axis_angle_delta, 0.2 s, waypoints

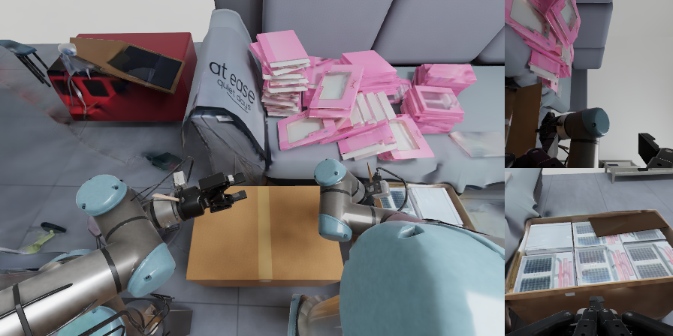R 336 -424 78, -8 -69 -71, -99 12 0, 0. L 323 -1 283, 34 -94 0, 0 0 100, 87. Camera 67 -28 778, 53 2 -85, 2 -100 -1

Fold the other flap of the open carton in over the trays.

right position: -0.1 -0.5 -2.5; rotation: 0.44 0.52 0.73 0.5; gripper: 0.0
left position: 0.0 0.1 0.0; rotation: -0.38 0.92 0.10 0.5; gripper: 8.7
